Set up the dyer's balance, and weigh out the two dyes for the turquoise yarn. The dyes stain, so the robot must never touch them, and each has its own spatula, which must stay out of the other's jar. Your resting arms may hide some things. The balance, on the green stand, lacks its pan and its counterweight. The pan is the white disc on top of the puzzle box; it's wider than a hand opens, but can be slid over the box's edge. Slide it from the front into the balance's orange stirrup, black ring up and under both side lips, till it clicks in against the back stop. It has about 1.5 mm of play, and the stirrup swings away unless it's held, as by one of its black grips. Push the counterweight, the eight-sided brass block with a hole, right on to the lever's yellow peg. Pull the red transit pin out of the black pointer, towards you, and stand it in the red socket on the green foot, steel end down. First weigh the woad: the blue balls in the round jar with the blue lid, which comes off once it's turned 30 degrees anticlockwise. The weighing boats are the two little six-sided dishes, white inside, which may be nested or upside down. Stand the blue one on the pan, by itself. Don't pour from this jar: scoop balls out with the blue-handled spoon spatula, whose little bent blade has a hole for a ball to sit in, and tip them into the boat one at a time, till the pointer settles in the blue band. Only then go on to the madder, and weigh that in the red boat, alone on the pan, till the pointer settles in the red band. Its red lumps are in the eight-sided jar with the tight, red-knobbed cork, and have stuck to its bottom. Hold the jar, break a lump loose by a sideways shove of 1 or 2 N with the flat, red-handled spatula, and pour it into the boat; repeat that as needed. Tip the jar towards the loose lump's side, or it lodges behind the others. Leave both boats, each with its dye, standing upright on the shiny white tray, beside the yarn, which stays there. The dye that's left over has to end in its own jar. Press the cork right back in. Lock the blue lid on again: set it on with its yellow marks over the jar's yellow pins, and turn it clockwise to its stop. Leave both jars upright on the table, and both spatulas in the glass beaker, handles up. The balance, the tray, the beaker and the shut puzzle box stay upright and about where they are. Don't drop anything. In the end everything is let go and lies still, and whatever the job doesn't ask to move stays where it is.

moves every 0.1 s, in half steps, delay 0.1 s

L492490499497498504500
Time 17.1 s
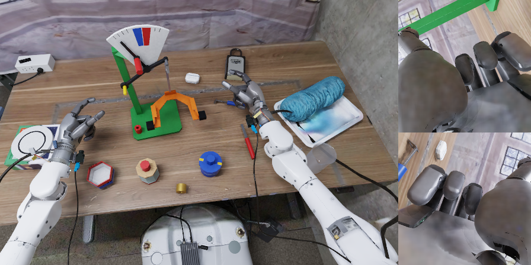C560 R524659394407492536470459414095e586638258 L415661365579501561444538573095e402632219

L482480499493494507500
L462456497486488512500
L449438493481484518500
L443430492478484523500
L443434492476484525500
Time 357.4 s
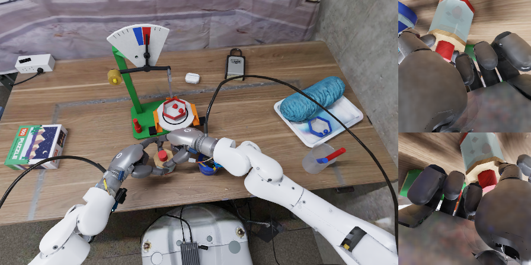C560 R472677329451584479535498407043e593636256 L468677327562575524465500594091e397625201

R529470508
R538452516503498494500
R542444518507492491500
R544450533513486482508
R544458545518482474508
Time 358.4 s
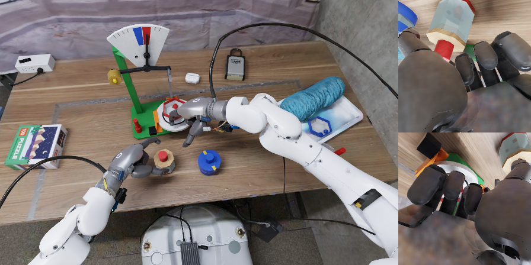C560 R487664346475596484549498413076e596624273 L468677327562575524465500594091e397625201

R502492559505492491515
R505488576507492491508
R504490553505496493500
R500494544
R494498542
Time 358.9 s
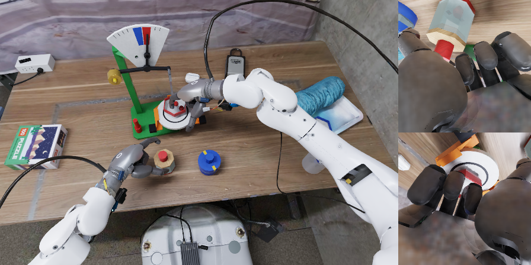C560 R488662359483598487554498416090e591619284 L468677327562575524465500594091e397625201

R498498544500498498500
R497496536
R496498530
R497498522
R497498518
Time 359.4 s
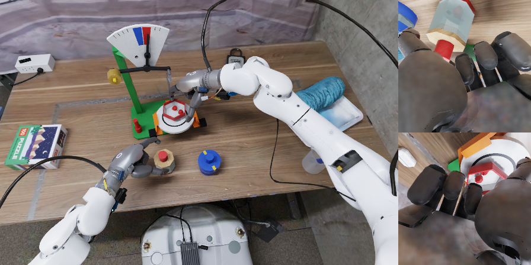C560 R487662368484598487554497416090e586617289 L468677327562575524465500594091e397625201

R496498516
R496500514
R496500514
R498500514502498500500
R499498510
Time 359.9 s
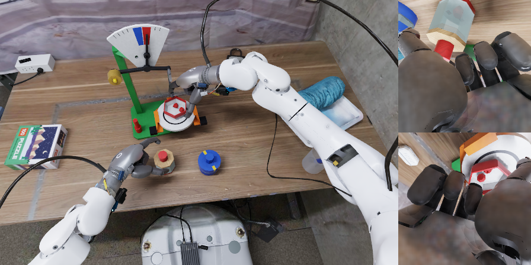C560 R487662371484598487555497416090e584615291 L468677327562575524465500594091e397625201

hold
hold
hold
hold
hold
hold
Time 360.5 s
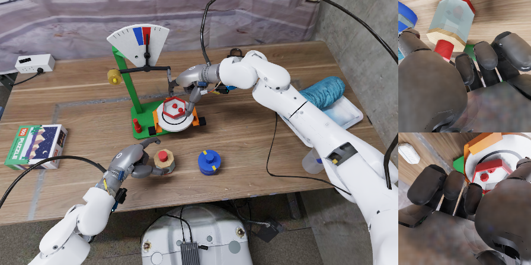C560 R487662372484598487555498417090e584615292 L468677327562575524465500594091e397625201

hold
hold
hold
hold
hold
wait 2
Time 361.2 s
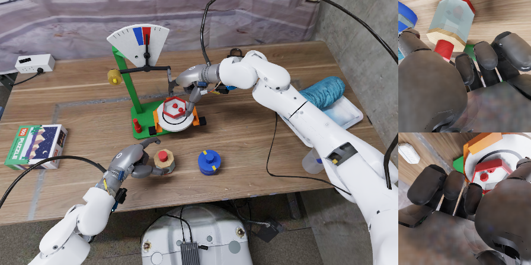C560 R487662372484598487555498417090e583615292 L468677327562575524465500594091e397625201

R486502496500504500500
R475504494502506502500
R477504491
R483514490
R487516492
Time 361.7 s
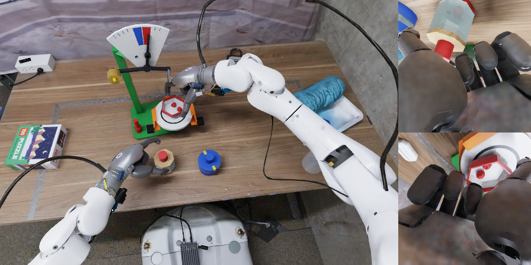C560 R483662372483598489553500415090e582616291 L468677327562575524465500594091e397625201

R487516490500502500500
R491516491
R491512493
R491514493
R491514493
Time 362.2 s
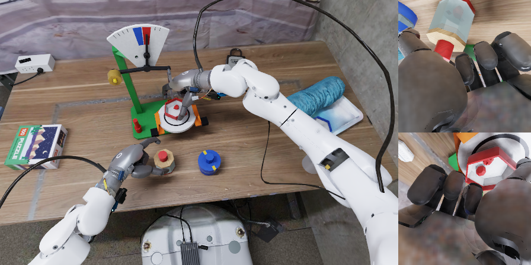C560 R481664371483598489552500415090e581618291 L468677327562575524465500594091e397625201

R495514493
R499510496500500500460
R502506498500500500460
R502506498500500500460
R502504498498502500460
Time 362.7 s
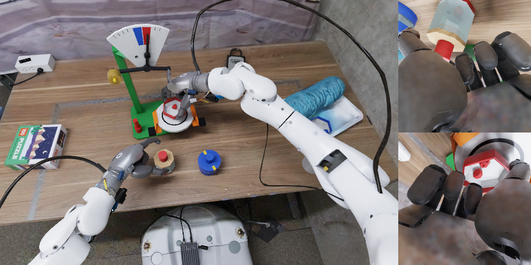C560 R479666370482598490552501415072e580619290 L468677327562575524465500594091e397625201

R504504499498502500460
R502504498
hold
hold
hold
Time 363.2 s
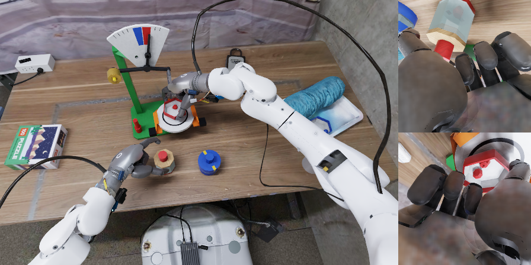C560 R480666370483598489552500414072e581619290 L468677327562575524465500594091e397625201

R503490496
R503480492
R506460489
R510448485
R514442476
R517444466
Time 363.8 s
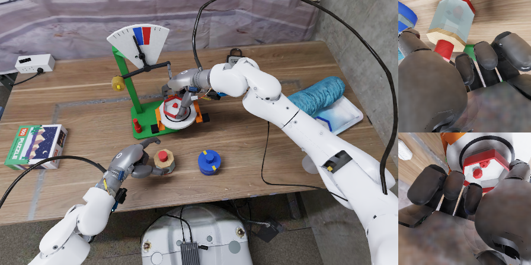C560 R481659367483598489552499414072e583618289 L468677327562575524465500594091e397625201

R524464449
R531480440
R531492442
R536496445
R546498446502504500490
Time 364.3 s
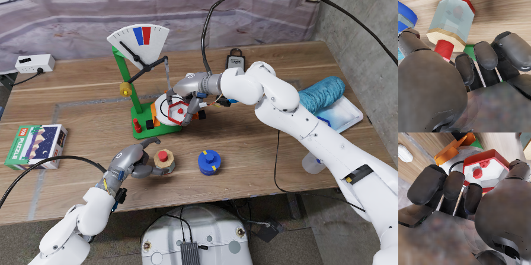C560 R487652355482598489552500415072e593619282 L468677327562575524465500594091e397625201

R545502452
R553506465500508500490
R566508477500510500490
R571510486500512498490
R570512492500514498490
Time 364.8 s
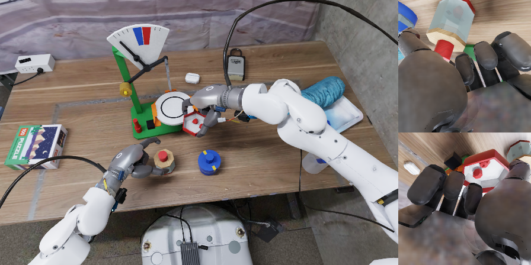C560 R500653346482598491547500412072e605618271 L468677327562575524465500594091e397625201

R573514496500514500490
R579516499500514500490
R555512498498510500490
R553510497498510500490
R563510499500512500490
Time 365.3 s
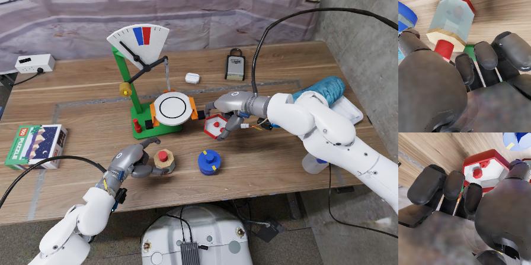C560 R515656345480598492537500407072e615613260 L468677327562575524465500594091e397625201

R579516501500516498490
R555512498500510498490
R553512497500510498490e521474467
R563512499500512500490
R579516501500516498490
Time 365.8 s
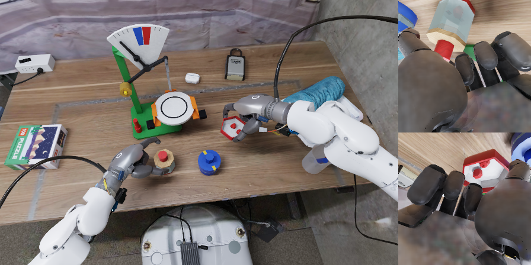C560 R530658345480598495528501404072e621608251 L468677327562575524465500594091e397625201

R557512500498510498490
R554512502498510500490
R564510505500512500490e502510458
R580516507500516500490e501512450
R554512504500512500490
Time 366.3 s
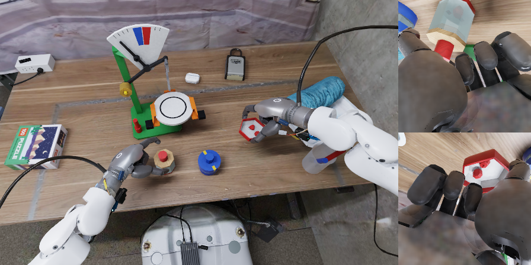C560 R545662346480598496518500402072e623605242 L468677327562575524465500594091e397625201

R554510506500512500490
R563510509500514500490
R579514511500516498490
R553510508500510498490
R551510509500510500490
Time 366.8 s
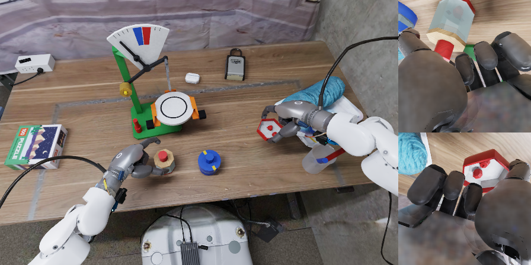C560 R560665348480598498507500400072e624607234 L468677327562575524465500594091e397625201

R561510513500514500490
R579514515500518500490
R553510510500512500490
R553510512500512500490
R560510517500512500490
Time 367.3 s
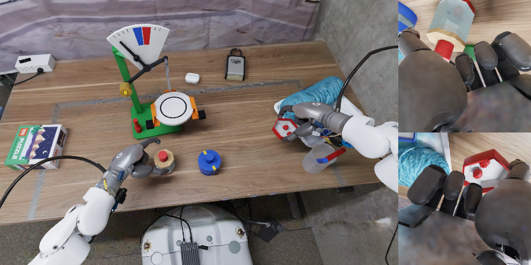C560 R573667350479598500496500400072e623607230 L468677327562575524465500594091e397625201

R576514519500516500490
R553508514500512500490
R551510513500512500490
R560510517502512500490
R576512521500516500490
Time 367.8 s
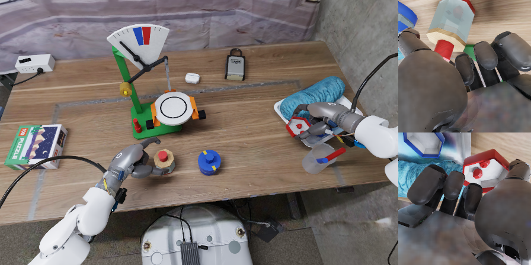C560 R587670354479598503486500401072e623608229 L468677327562575524465500594091e397625201

R552506516500512498490
R550504517502512498490
R560508519502512500490
R576512521500516500490
R552506516500512500490
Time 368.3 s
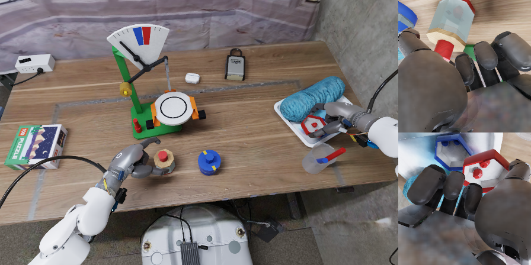C560 R602674357480598505475500403072e623609230 L468677327562575524465500594091e397625201

R548506517502510500490
R558508518502512500490
R574512521500516500490
R550506515500512500490
R548506519500510500490
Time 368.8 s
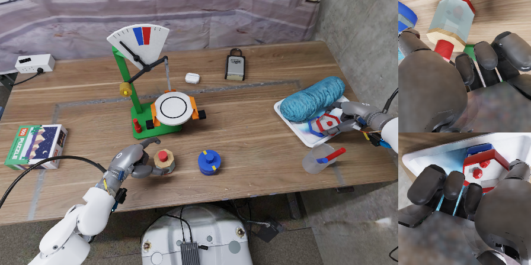C560 R617676361481598507464500407072e623609232 L468677327562575524465500594091e397625201

R557508522500512500490
R573512527500516500490
R544506518500510500490
R538504530500508500490
R544506543502508500490
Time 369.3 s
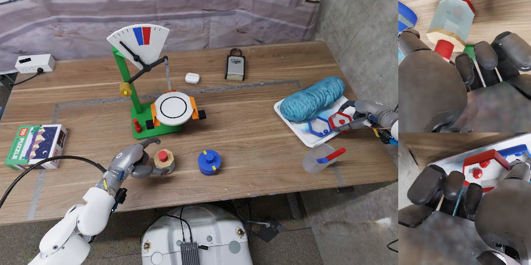C560 R629679365481598508455499411072e622610238 L468677327562575524465500594091e397625201

R554506548502510498490
R539504550500508500490
R525500548
R520496543502502498490
R517498535502502498490
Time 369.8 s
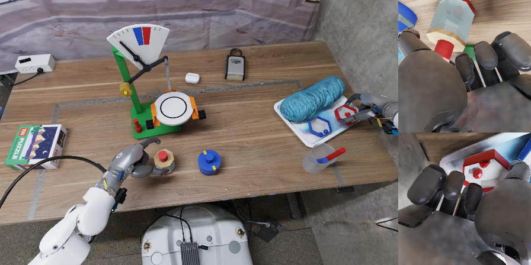C560 R639681375482598510450499414072e620610250 L468677327562575524465500594091e397625201

R514500528
R509500523500502500490
R507498519
R506498517
R508500515
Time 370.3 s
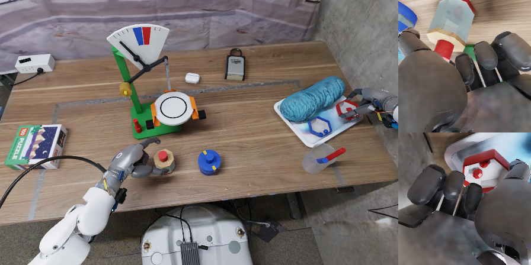C560 R642682381483598511449500414072e618610257 L468677327562575524465500594091e397625201

R506500515500502500490
R506498515
R503498510
R501498504
hold
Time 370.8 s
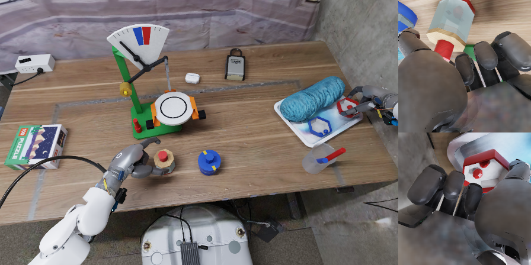C560 R643682383483598511448500415072e616610260 L468677327562575524465500594091e397625201

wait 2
R498508500498498498490
R494520499499494494490
R494526499499494494490
R496524497
R498518500498498498490
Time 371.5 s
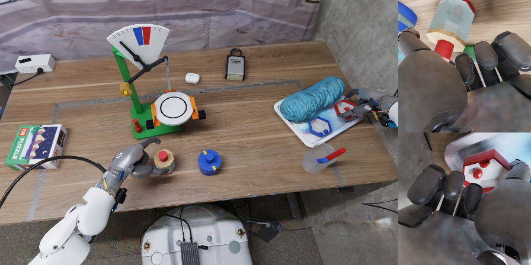C560 R642685383485599509450501413072e615611261 L468677327562575524465500594091e397625201

R500514502
R500512502
R500512500
R500514500
R500512502
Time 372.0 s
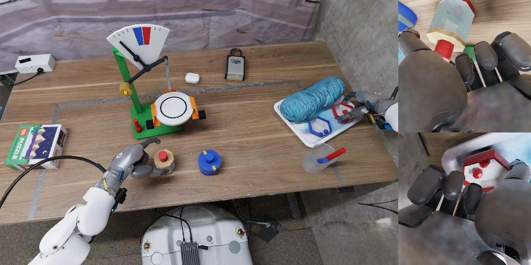C560 R642689383486599509451501413072e614612263 L468677327562575524465500594091e397625201

R500506502
hold
hold
hold
hold
R500502500500500500515
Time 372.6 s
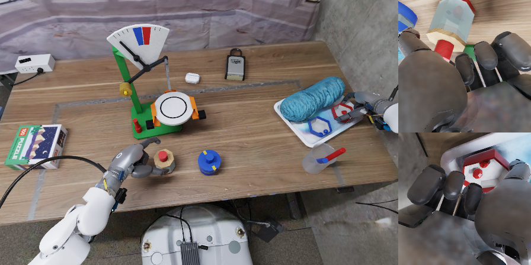C560 R642690383486599509451501413072e614612263 L468677327562575524465500594091e397625201

R500502500500500500515
R500502500500500500515
hold
hold
hold
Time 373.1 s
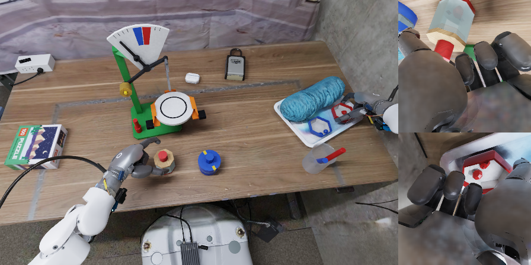C560 R642691383486599509451501413082e614612263 L468677327562575524465500594091e396624201

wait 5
R502488498 L476484497
R505476497 L451468493
R509454495 L425454489
R511438492 L415450486
R511430481 L429460490
R510430469 L447470492
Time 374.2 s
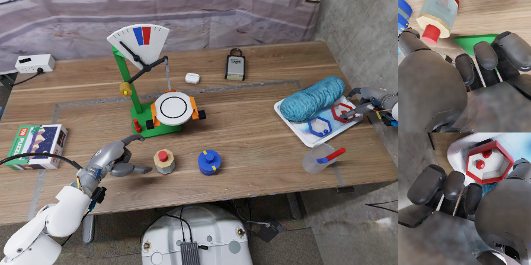C560 R643681382486599509451501413082e617609259 L455668325563574524465500594091e391615197

R509440463 L461480490
R510442461 L475490494
R508446461 L488500496
R507452465
R506462471
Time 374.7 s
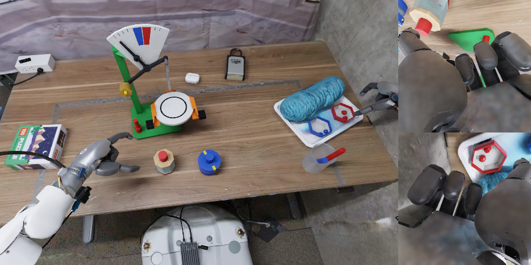C560 R645667374486599509451501413082e623603248 L448664324562575524465500593091e389610194

R505474480
R502478486
R502480488
R502482488
R502484488
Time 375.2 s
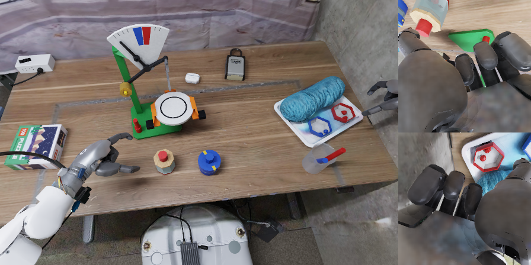C560 R646660370486599509451501413082e625601243 L448664324562575524465500594091e389610193

R500488488
R499488490
R499488490
R501488492
R501494494
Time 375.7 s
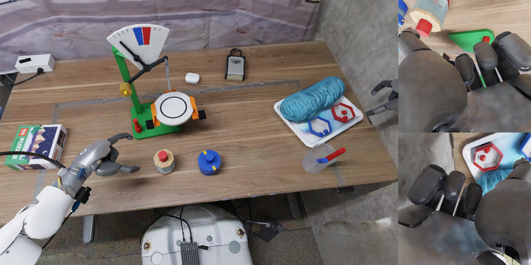C560 R646657368486599509451501413082e626600241 L448664324562575524465500594091e389610193

hold
hold
hold
hold
hold
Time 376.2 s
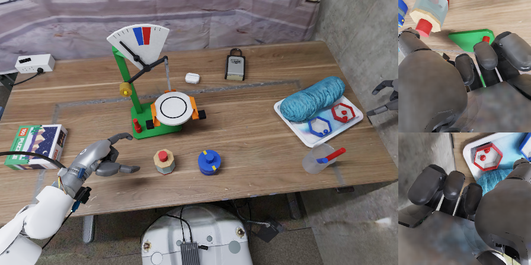C560 R646657367486599509451501413082e626600240 L448664324562575524465500594091e389610193

hold
hold
hold
hold
hold
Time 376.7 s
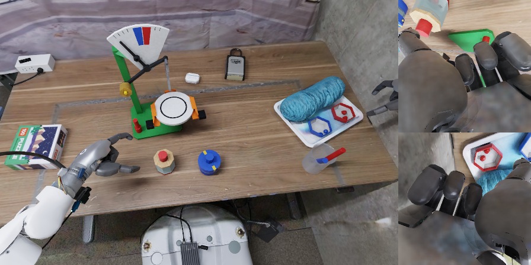C560 R646657367486599509451501413082e626600240 L448664324562575524465500594091e389610193

hold
hold
hold
hold
hold
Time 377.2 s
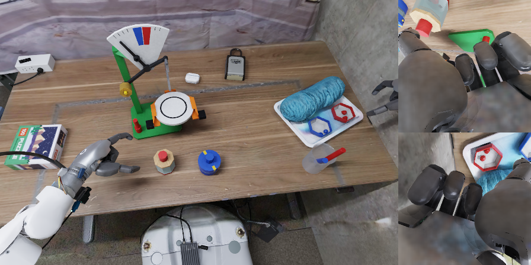C560 R646657367486599509451501413082e626600240 L448664324562575524465500594091e389610193

done
